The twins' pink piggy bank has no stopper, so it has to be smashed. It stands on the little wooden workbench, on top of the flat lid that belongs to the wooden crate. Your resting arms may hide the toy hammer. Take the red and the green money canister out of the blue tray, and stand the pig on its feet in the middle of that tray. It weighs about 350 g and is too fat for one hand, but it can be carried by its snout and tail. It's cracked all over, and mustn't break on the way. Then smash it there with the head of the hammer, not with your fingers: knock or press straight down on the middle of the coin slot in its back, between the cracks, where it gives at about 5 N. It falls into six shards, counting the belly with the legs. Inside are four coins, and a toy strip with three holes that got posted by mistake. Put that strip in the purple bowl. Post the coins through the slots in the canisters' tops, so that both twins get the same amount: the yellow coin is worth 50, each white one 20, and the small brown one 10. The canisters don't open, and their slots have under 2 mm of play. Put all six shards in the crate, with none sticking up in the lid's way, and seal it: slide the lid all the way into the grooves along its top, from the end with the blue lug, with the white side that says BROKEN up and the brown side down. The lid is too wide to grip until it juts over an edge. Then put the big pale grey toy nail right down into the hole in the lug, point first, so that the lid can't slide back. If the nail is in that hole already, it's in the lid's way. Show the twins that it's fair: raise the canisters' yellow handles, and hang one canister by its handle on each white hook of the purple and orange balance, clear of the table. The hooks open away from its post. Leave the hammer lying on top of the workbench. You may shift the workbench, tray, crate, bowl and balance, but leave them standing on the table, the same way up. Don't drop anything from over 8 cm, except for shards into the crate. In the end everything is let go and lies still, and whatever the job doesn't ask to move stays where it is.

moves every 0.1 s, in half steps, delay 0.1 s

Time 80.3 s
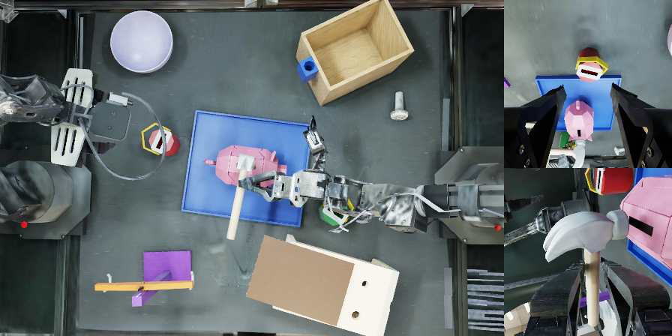C586 R488675258406529515528596493015 L430668284521598498513500599047

R498494491
R498492491
R499494493
R498492491
R498494494
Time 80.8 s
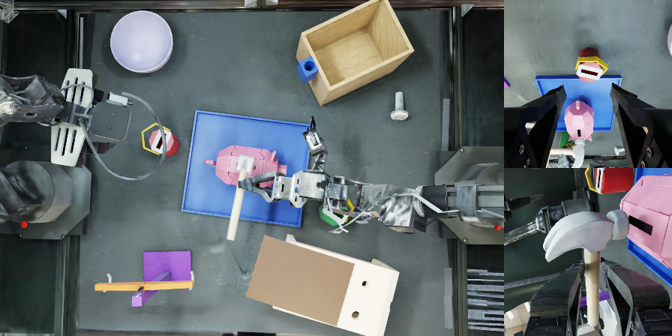C586 R488675257405529515528596493015 L430668284521598498513500599047

R499494496
R499496498
hold
hold
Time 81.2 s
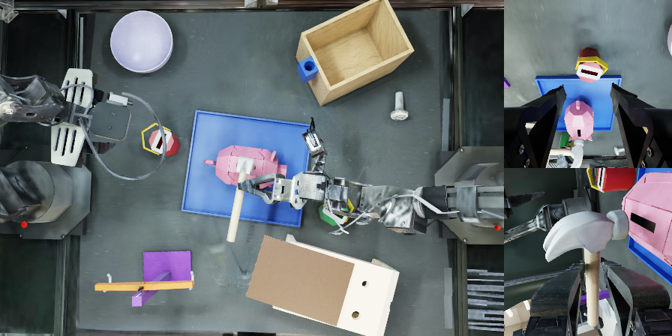C586 R487674257405528514528596494015 L430668284521598498513500599047

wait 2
R500504500
R500508500
R499512498
R500520500
R500520500
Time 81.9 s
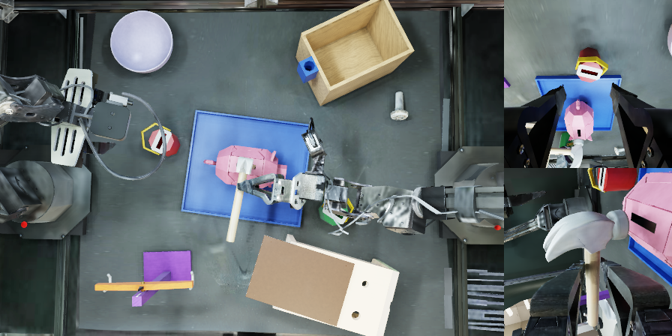C586 R487675256405527514527596495015 L430668284521598498513500599047

R500520500
R500522500
R503520500
R503520500
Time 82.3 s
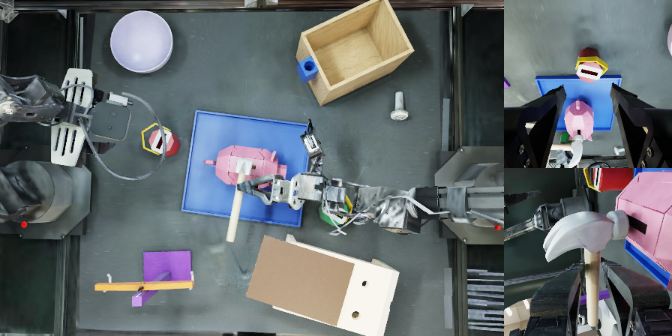C586 R487678256405527514527596495015 L430668284521598498513500599047

R501520502
R502520503
R502518503
R503520500
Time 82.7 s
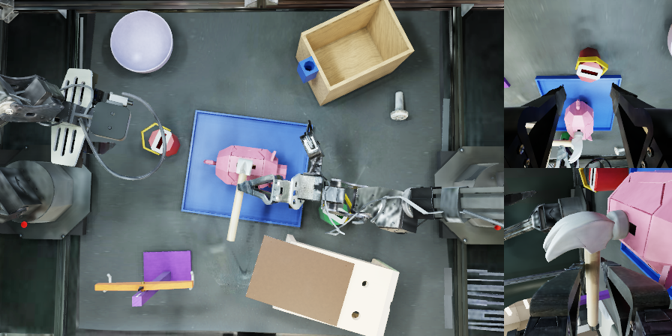C586 R487680256405527514526596495015 L430668284521598498513500599047

R504518502
R504518502
R505518503496502495490
R505520503496500495490
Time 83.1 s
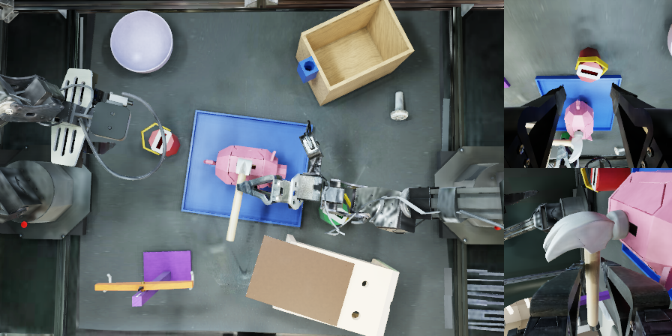C586 R487680256404525514525597496015 L430668284521598498513500599047

R505518503
R505518503
R505514503
R504508505
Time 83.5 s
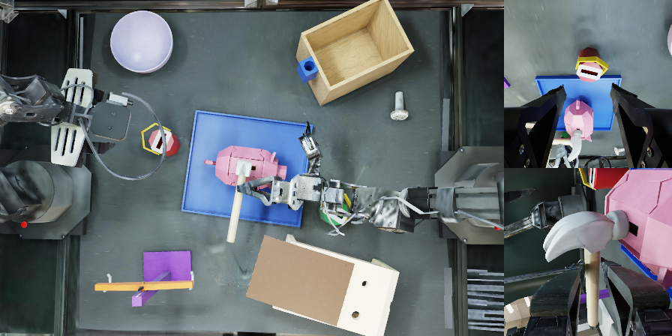C586 R487682256405527513526596495015 L430668284521598498513500599047

R499498506
R498494504
R498494504
R498494504
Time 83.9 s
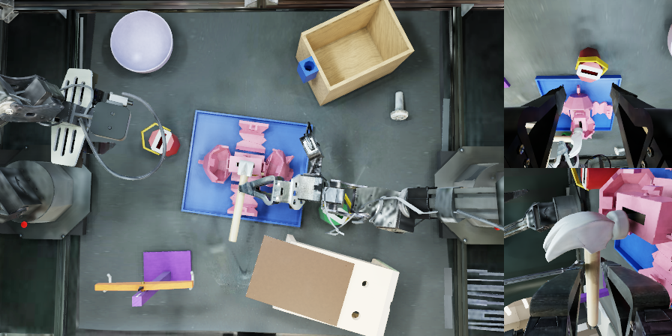C586 R487683256405528513528596494015 L430668284521598498513500599047

R498494501
R498494501
R498496501
R498496501
R499494498
hold
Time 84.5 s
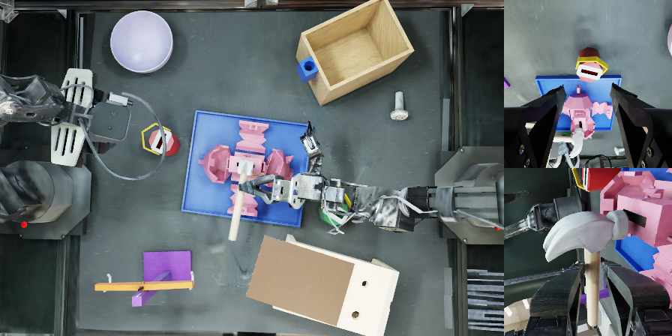C586 R487683256405528514527596494015 L430668284521598498513500599047

R499498498
R497496500
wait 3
R500472497497500502490
R502448496494500505490
R501416494489500509490
R501404492485498510490
R515406480477496500490
